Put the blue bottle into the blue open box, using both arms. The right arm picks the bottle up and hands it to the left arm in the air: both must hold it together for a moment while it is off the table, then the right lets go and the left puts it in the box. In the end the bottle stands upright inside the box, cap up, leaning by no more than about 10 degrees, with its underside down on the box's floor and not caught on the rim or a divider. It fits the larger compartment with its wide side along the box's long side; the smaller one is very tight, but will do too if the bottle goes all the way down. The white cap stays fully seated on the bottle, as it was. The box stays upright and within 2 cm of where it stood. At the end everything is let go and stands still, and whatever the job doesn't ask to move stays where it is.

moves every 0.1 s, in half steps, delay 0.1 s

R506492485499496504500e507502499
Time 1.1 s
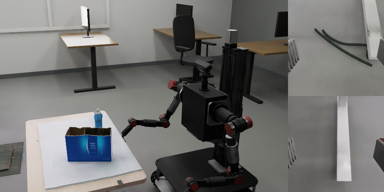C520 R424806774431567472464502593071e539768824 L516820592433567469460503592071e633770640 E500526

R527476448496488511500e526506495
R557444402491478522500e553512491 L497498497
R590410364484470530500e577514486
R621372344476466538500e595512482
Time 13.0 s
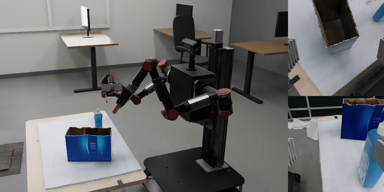C520 R446682723515528405401500484071e480712807 L460660631446583515527500596071e531660621 E500526

B517491500
B517491500
B517491500
B516491500
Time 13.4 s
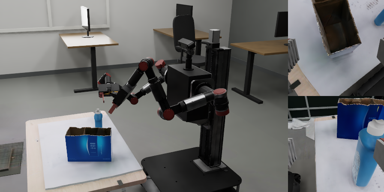C520 R441682723515528405401500484071e476712808 L455660631446583515527500596071e526660621 E500526

B516491500
B516491500
B517491500
B517491500
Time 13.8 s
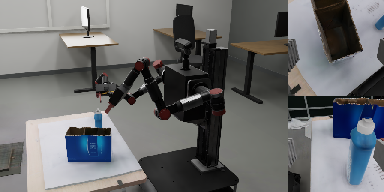C520 R436683724515528405401500484071e471712808 L450660632446583515527500596071e521660622 E500526

B517491500
B517491500
B516492500
B516492500
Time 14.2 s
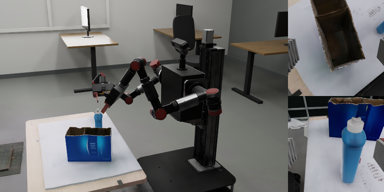C520 R431683724515528405401500484071e466712809 L445660632446583515527500596071e516660622 E500526

B516492500
B516491500
B517491500
B517491500
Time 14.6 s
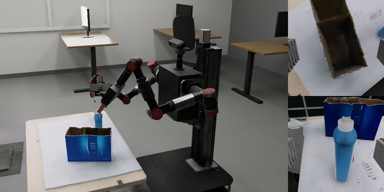C520 R426683725515528405401500484071e461712809 L440660632446583515527500596071e511660622 E500526

B517491500
B512494500
B508496500
hold
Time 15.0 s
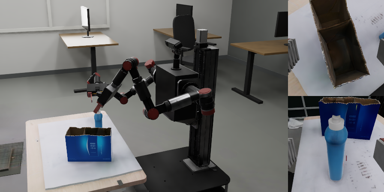C520 R421683725515528405401500484071e457712809 L435660633446583515527500596071e507660623 E500526

hold
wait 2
R500534485e516514498
R502612451e554546494
R517676431e585566493
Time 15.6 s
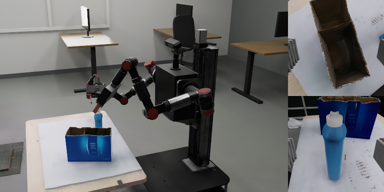C520 R421689722515528405401499484071e459714809 L435660633446583515527500596071e506660623 E500526

R525652448e575554496
R515570478e535524499
R504512495
hold
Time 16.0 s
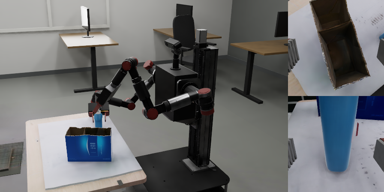C520 R424713714516529406401500484071e470723808 L435660633446583515527500596071e506660623 E500526

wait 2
R499502491 L500498511501506498500
R501502481 L501498524500510500500
R503502475 L501496529502512501500e490502524
R503504475 L501498529502512501500e492502525
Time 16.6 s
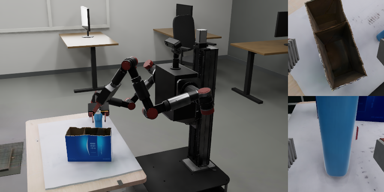C520 R424713711515528405401500484071e470722807 L435659636447583518532500595071e506660624 E500526

R502502486 L501498520502506501500
R503502486 L501498520500506500500
R503504482 L501498524500510500500
R505506478 L501498529500512500500
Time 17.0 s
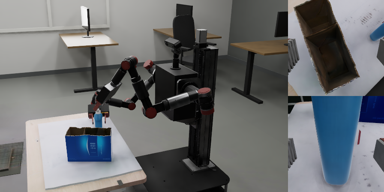C520 R425714708515528405401500484071e471722805 L435659640448582522537499593071e505660627 E500526

R505506478 L501498529502510501500
R503504482 L501498524502508501500
R504504480 L501498524500508500500
R503506477 L501498529499510502500
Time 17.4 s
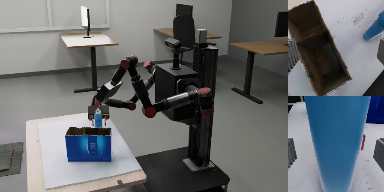C520 R425715703515528405401500484071e471721803 L435659646449582526544498590071e504660629 E500526

R503506475 L501498529499512502500
R505506478 L501498529502512501500
R505504483 L502498522502508501500
R501500492500500500460 L502498522500506500500
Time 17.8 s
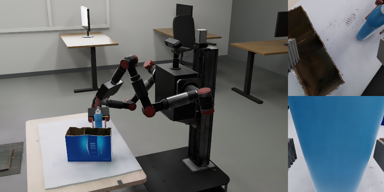C520 R426717699515528405401500484071e472721801 L436659652451582530551499586071e503660631 E500526

R499500497500500500460 L500498526500506500500
R500500500500502500460 L501498529500506500500
R500498500500502500460 L501498529500508500500e494500526
R500498500500500500460 L501498530500508500500e494500526
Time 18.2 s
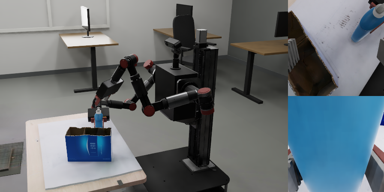C520 R426717698515528405401500485042e472721800 L436659657452581533555499583071e503660634 E500526

R500500500500500500460 L501496530502506501500
R500500500500500500460 L501496529502506501500
L501498520
R500488500 L501498520500508500500
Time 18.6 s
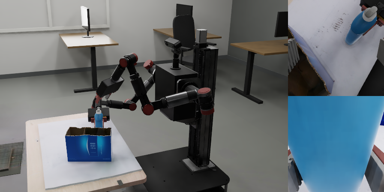C520 R426717698515528405401500485042e472721800 L436658663454581536559498581071e502660638 E500526

R500480500 L500498526500514500500
R500474500 L501498529501514503500
R500480500 L502498522502510501500
R504482501500496500490 L502498522500508500500
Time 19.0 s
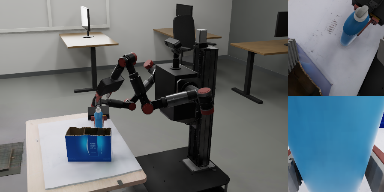C520 R426714698514529405401500485042e471720800 L436658668456581539566499576071e502659640 E500526

R506480502500494500490 L500496526500508500500
R506476502500492500490 L501496529500510500500
R507476503500492500490 L501498529500510500500
R507476503500492500490 L501498529500508500500
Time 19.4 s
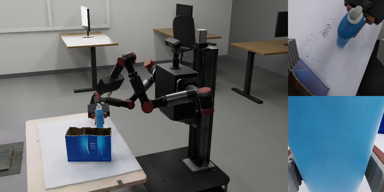C520 R427709698519529406402500480042e469718799 L437658673459581543570498571071e501659642 E500526

R506480502 L501496524502506501500
R504476501500494500490 L500498522502508501500
R506474502499490502490 L500498522500510500500
R506470502499490502490 L501498524500510500500
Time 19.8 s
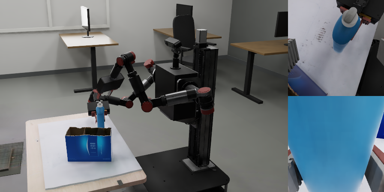C520 R429705699524529407403500475042e466715798 L437658679461580545575498567071e501658645 E500526

R507470503500492500490 L501496524500510500500
R506476502500492500490 L503498520500510500500
R504476501500492500490 L501498513502508501500
R504474501500492500490 L500498511502508501500
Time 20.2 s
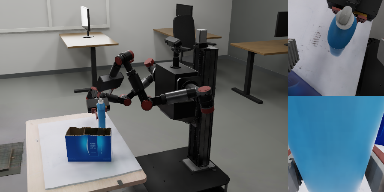C520 R430700699530529409405500469042e462710797 L437657683464580548579498561071e501657646 E500526

R504476501500494500490 L500498511500508500500
R502478501500494500490 L501498509500508500500
R502480501500494500490 L501498509500508500500
R502482501500494500490 L501498507500506500500
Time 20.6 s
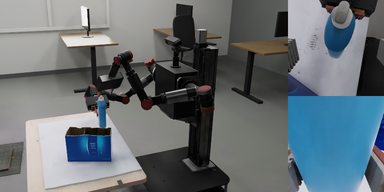C520 R431695699534529411407500464042e459706796 L437658685467580551583499556071e501656647 E500526

R502486501 L500498504
R502486501500496500490 L499498504500504500500
R502486501 L499498502502506501500
R500486500500496500490 L501498503
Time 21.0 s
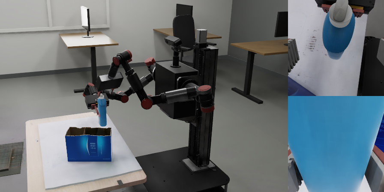C520 R431692700537529412408500461042e458703795 L437658686469579552585499553071e501655647 E500526

R500488500 L499498502500504500500
R500490500500496500490
R502490501
R500490500 L502498501500504500500
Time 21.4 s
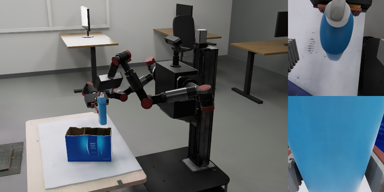C520 R431690700539529413409500459042e456700795 L437657687470579553586499551071e501655647 E500526

R500492500500498500490
R500492500
R500490500500496500490 L499500502500504500500
R502490501
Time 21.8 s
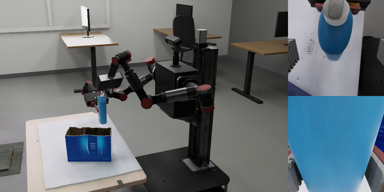C520 R431689700541529413409500458042e455699794 L438657688471579554587499549071e501655647 E500526

R502490501e503488488 L499498502500504500500
R500492500500498500490e503488488 L499498502500506500500
R501490498
R500490500500496500490
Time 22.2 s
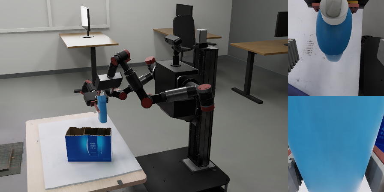C520 R431687700542530414410500456042e455697793 L437657688472579555588499547071e501654647 E500526

R500494500
R500496500
hold
hold
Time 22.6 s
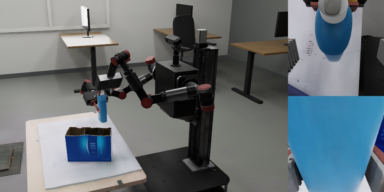C520 R431686700543530415411501455042e454695792 L437657688472579555589499546071e501654647 E500526

hold
L484524524500504500500e500508511
L460572568500510500500e500526532
L460582572500510500500e501530535
L482542538e501516520
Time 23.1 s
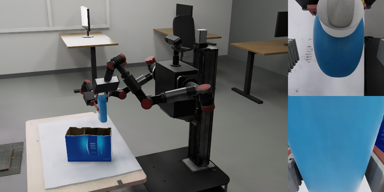C520 R431686700543530415411501455042e454695792 L432666696475579556590499543071e501656650 E500526

L497508507
hold
hold
hold
L499498502497500501460
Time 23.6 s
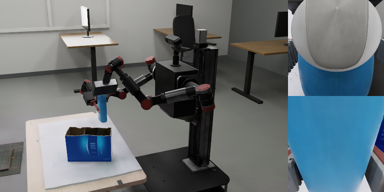C520 R431686700543530415411501455042e454695792 L431670700476579557591499541071e501658652 E500526

L499496502497500501460
L499498502500500500460
L499498502500500500460
L500498500500500500460
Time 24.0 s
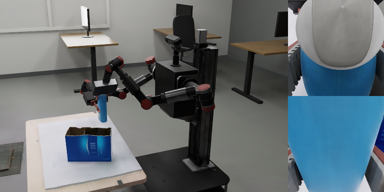C520 R431686700543529415411500455042e454695792 L431670699475579556591499541050e501658652 E500526

L500498500500500500460
L500498500500500500460
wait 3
R500498500500500500529
R500498500500500500529
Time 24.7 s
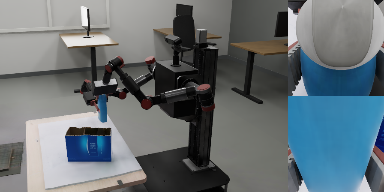C520 R431686700543529415411500455043e454695792 L431669699475579556591499541050e501658652 E500526

R500500500500500500525
R500500500500500500513
hold
hold
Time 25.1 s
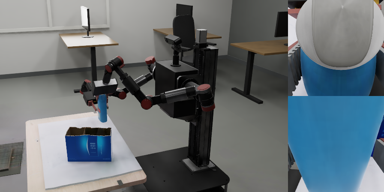C520 R431686700543529415411500455070e454695792 L431669699475579556591499541050e501658652 E500526

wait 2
R496498511 L500490500
R491498522 L500480500
R488498525 L500474500
R491498518 L500480500
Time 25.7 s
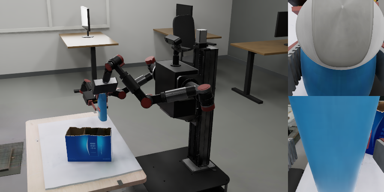C520 R430686703544529415411501455070e453695794 L431667699475579556591500541050e500656652 E500526

R491496518 L500480500
R491496522 L500478500
R491496522 L500478500
R490494520 L500478500
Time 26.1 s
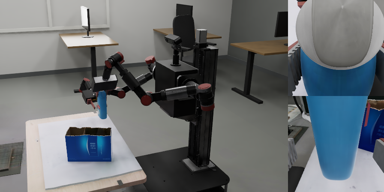C520 R428685707544529415411501455070e453695796 L431663699475579556591499541050e500652652 E500526

R491494516 L500480500
R494492515 L499482502
R495490513 L499484502
R495492513 L500486500
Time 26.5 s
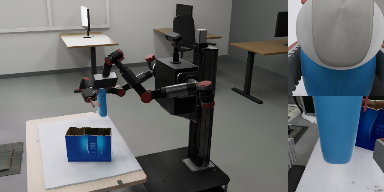C520 R427684710543530415411500455070e452692798 L431659699475579556591499542050e500648652 E500526

R496494511 L500488500
R494492509 L500486500
R494494509 L500490500
R496484509 L500484500
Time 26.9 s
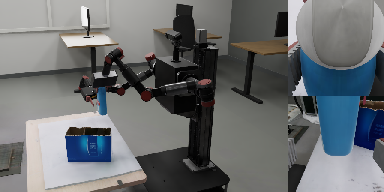C520 R426683712543530415411500455070e452690799 L431657699475579556591499542050e500646653 E500526

R496476511 L500476500
R496472511 L500470500
R497480507 L500480500
R499492502 L500492500
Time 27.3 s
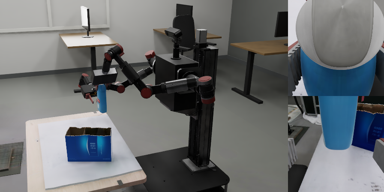C520 R425679714543530415411500455070e452686800 L431653699475579556591499542050e500642653 E500526

Re506502491
hold
hold
hold
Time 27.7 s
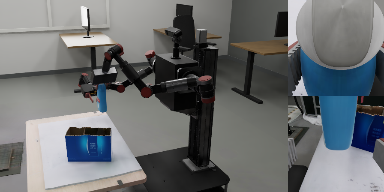C520 R425678715544529415411500455070e452685800 L431653699475579556591499542050e500641653 E500526

hold
hold
L497500492498494499490e500502500
L490504466494482500490e500508496
L481506434492468499490e501518492
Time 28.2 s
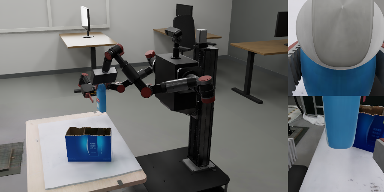C520 R425678715544529415411500455070e452685800 L430652697473580554589500545050e500642653 E500526

L476506404492452499490e501524487
L479504381492440499490e502532484
L486500365495430502490e505536483
L496496356499424504490e505538483
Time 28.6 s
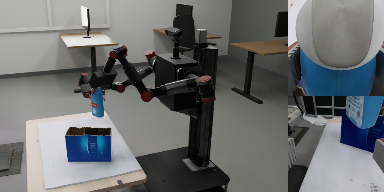C520 R425678715543529415411500455070e452685800 L426653676456582535566503575050e501647651 E500526

L508496357503424503490e507536483
L520496370505430504490e507534483
L525496389506438507490e508530486
L525498415506452507490e506524491
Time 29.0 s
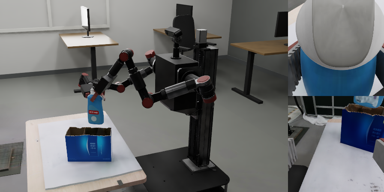C520 R425678715544529415411500455070e452685800 L429652645440580506512501599050e502654647 E500526

L518500451505472504490e504514495
L507500483502490501490e501502498
hold
hold
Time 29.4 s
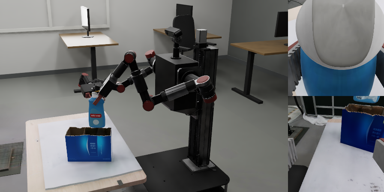C520 R425678715544529415411500455070e452685800 L432652639439579500500500600050e503657646 E500526

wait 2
L500510500
L500522500
L498528499
L498528499
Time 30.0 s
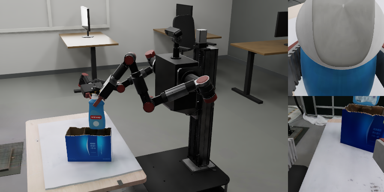C520 R425678715544529415411500455070e452685800 L432655639439579500499499600050e503660647 E500526

L500528500
L500528500
L500524500
L500524500
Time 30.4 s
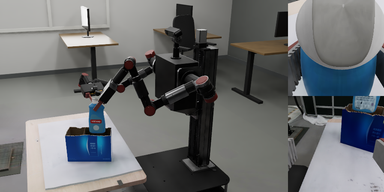C520 R425678715544529415411500455070e452685800 L431661639439579500499499600050e505665647 E500526

L500526500
L500528500
L500528500
L500528500
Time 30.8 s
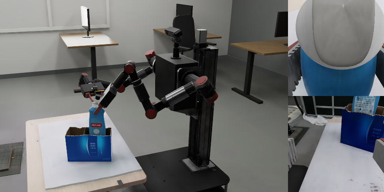C520 R425678715544529415411500455070e452685800 L431667639439579500499499600050e507670647 E500526

L500528500
L500528500
L500520500
L500520500
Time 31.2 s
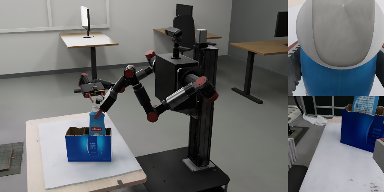C520 R425678715544529415411500455070e452685800 L431673639439579500499499600050e509675648 E500526

L500524500
L500528500
L500528500
L500528500
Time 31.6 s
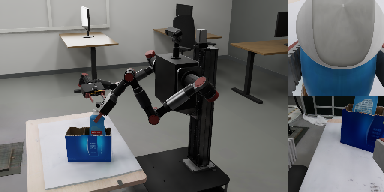C520 R425678715544529415411500455070e452685800 L431678639439579500499499600050e511679648 E500526

L500528500
L500526500
L500518500
L500520500
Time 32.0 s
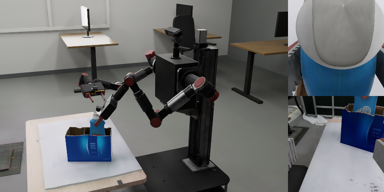C520 R425678715544529415411500455070e452685800 L431683639439579501499499600050e514683648 E500526

L500524500
L501528498
L501528498
L500528500
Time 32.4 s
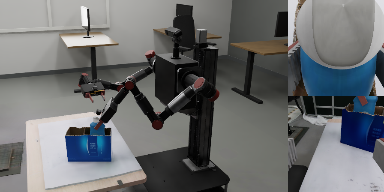C520 R425678715544529415411500455070e452685800 L431688639439579500499499600050e516686649 E500526

L500526500
L500526500
L500520500
L502516501
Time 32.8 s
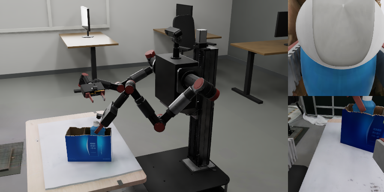C520 R425678715544529415411500455070e452685800 L431694639439579501499499600050e519690649 E500526

L500514500
L500512500
L500510500
L500506500
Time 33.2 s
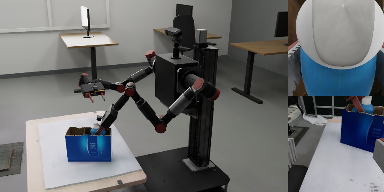C520 R425678715544529415411500455070e452685800 L431697639439579501499499600050e520692649 E500526

L500504500
L500502500498500499514
L500500500498500499510
L500498500500500500507
